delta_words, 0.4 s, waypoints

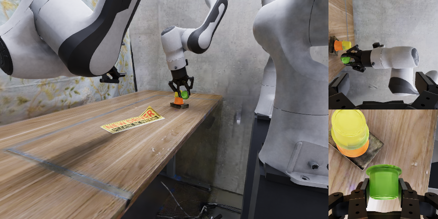R 107 159 946, 28 91 30, 95 -21 -24, 34. L -136 -12 607, 41 0 91, 0 -100 1, 85. Camera 254, 0 25 97, 100 0 0

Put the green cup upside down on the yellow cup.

R left 2 up 54 away 21 tipnear 29 ccw 12 close 34 L right 0 tipaway 0 open 1
